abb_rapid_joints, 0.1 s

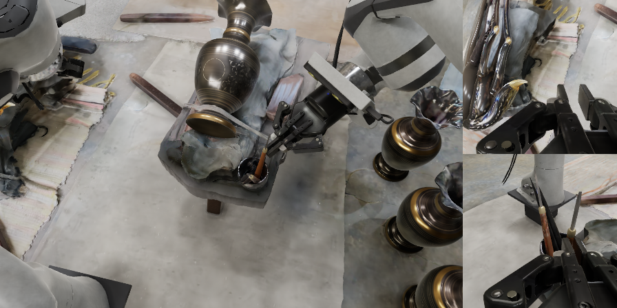R joints 2 13 6 -124 46 84 33, 350 -49 357, -66 65 -38, 71 71 -1, 8. L joints -19 -63 4 -164 47 113 139, 338 361 500, 44 51 -74, 27 -86 -43, 19. Camera 3 -46 899, 51 11 -86, 22 -98 0
T_ROB_R: MoveAbsJ [1.6,13.4,6.2,-123.6,45.6,84.4,32.7], vmax, fine, tool0;
T_ROB_R: g_MoveTo 7.6;
T_ROB_L: MoveAbsJ [-18.6,-63.3,4.2,-163.7,46.7,112.7,138.7], vmax, fine, tool0;
T_ROB_L: g_MoveTo 19.4;

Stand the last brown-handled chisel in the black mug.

T_ROB_R: MoveAbsJ [1.6,13.4,6.2,-123.4,45.6,84.3,32.9], vmax, fine, tool0;
T_ROB_R: g_MoveTo 25.9;
T_ROB_L: g_MoveTo 19.5;
